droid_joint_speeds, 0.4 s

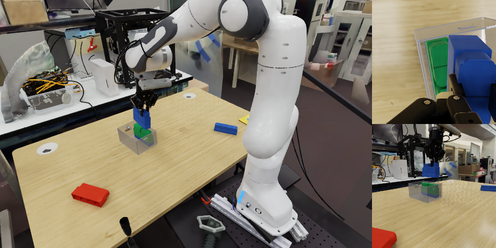R joints 19 5 0 -123 11 129 8, 517 201 190, -4 13 -99, -5 99 13, 24. Camera -309 514 693, 70 -46 -55, -55 -84 0

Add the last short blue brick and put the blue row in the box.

[0.02, 0.09, 0.05, 0.03, 0.02, 0.06, -0.13, 1.00]
